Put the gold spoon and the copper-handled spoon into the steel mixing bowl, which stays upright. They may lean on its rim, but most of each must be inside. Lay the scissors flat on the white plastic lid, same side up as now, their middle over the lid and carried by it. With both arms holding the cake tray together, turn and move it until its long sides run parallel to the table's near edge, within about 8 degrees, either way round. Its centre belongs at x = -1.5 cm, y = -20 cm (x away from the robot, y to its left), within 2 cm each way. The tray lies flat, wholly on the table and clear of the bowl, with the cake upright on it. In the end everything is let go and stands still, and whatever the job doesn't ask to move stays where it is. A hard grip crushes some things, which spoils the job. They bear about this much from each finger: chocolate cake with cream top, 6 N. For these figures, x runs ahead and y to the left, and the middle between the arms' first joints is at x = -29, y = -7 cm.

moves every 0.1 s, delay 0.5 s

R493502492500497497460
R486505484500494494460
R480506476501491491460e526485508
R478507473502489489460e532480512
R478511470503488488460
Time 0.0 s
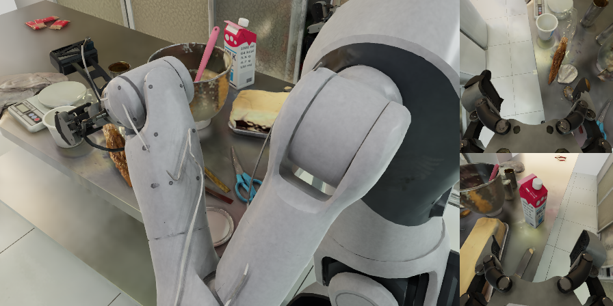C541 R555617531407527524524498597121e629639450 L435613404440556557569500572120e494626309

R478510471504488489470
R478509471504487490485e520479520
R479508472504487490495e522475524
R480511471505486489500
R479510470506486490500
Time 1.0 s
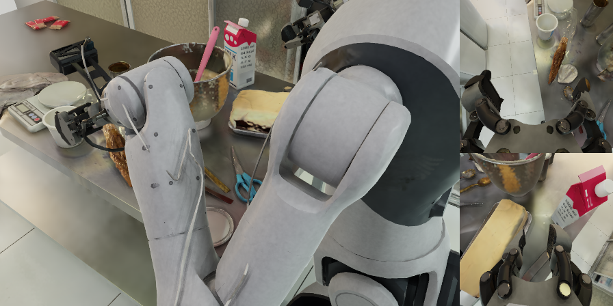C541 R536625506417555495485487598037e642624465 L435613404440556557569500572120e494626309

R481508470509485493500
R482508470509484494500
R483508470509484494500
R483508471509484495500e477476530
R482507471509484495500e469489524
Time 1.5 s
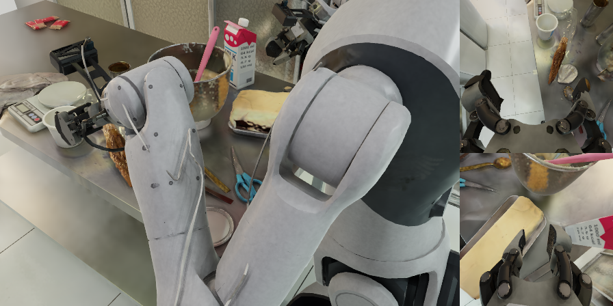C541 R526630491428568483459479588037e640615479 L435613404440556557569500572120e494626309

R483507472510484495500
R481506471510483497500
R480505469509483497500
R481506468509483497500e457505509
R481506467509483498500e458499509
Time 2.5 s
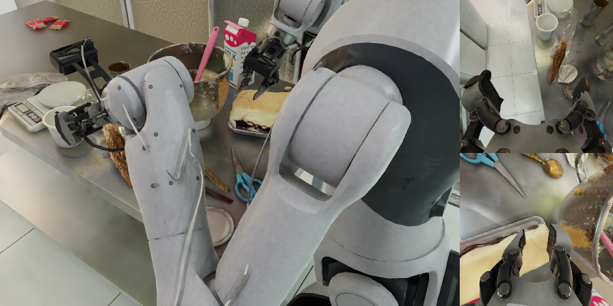C541 R510640462456586475415468542037e610611496 L435613404440556557569500572120e494626309

R484509470510483497500
R485509469511483497500
R485510468510483498500
R486510470511482498500
R487511471511483497500e456476490
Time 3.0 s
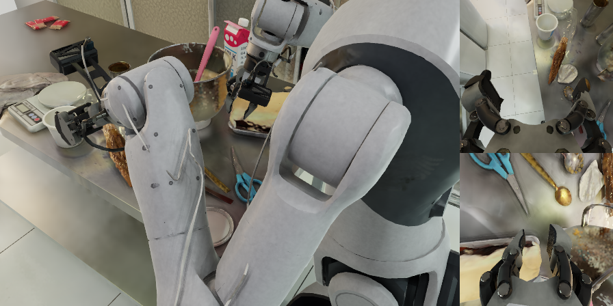C541 R503645446467592479406469511037e589611496 L435613404440556557569500572120e494626309

R487512472511483497500
R488513476511483497500
R490512482511485497500
R493507491509490499500
R494507494508491499500
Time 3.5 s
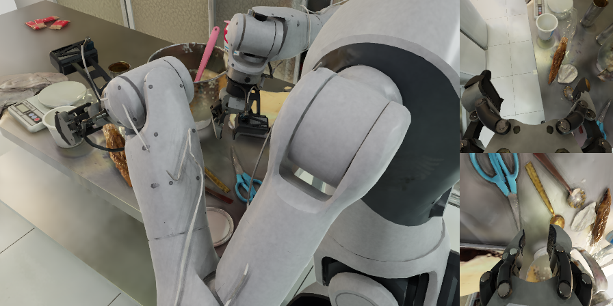C541 R497651431477597488406475477037e568602492 L435613404440556557569500572120e494626309

R496509493507490497500e476459482
R495508495508491497500e476459479
R495504499507494499500
R497505499505495499500
R499506499504494498500e488477484
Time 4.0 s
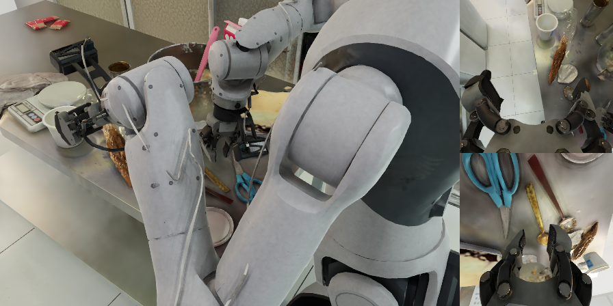C541 R493657422484599497413484454037e551585486 L435613404440556557569500572120e494626309

R499506500505494498500e487473480
R497505502506494498500
R498506501506495498500
R498505500504496499500
R499502500e495486488
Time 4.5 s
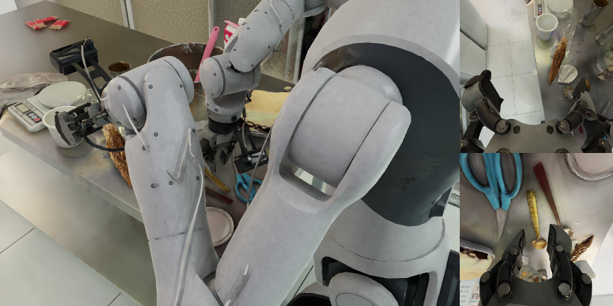C541 R492661420488599504419493442037e543573478 L435613404440556557569500572120e494626309

Re498489493
R498499502
hold
hold
hold
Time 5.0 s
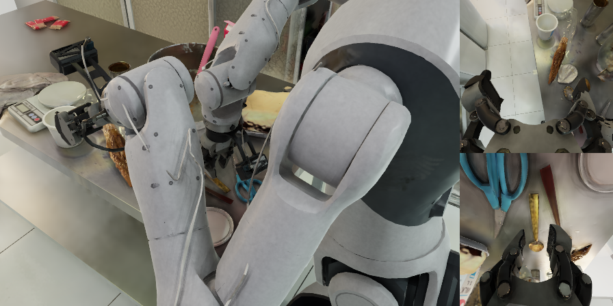C541 R492663420491599509423499436037e539566471 L435613404440556557569500572120e494626309

hold
R501502500
R501505500
R502507500e497489490
R503507500e496485487
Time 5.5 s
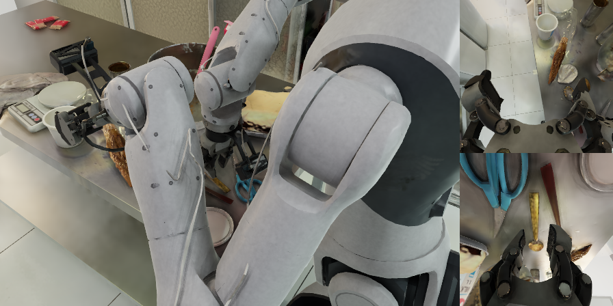C541 R492663420490599510423499436037e538563470 L435613404440556557569500572120e494626309

R501505503
R501505502
R502507500e497491488
R502508499e496489486
R500505502
R500505502
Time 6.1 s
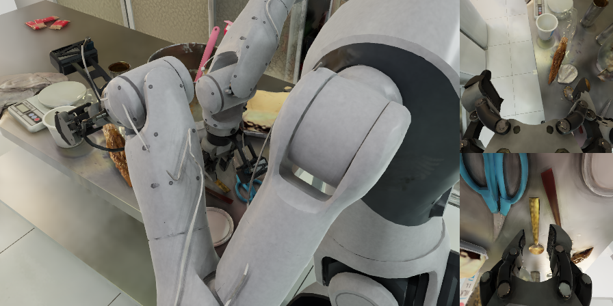C541 R492666420490599510423499436037e537560467 L435613404440556557569500572120e494626309

R500507500
R501507500e497496490
R501505499e497493489
R500503502
R500503501
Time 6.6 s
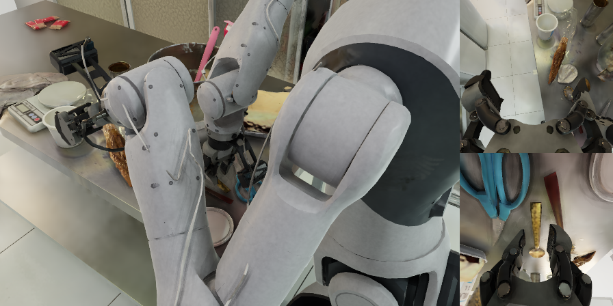C541 R493669420490599510423499436037e536558463 L435613404440556557569500572120e494626309

R500504500
R500504499
R501504499
R500500500
hold
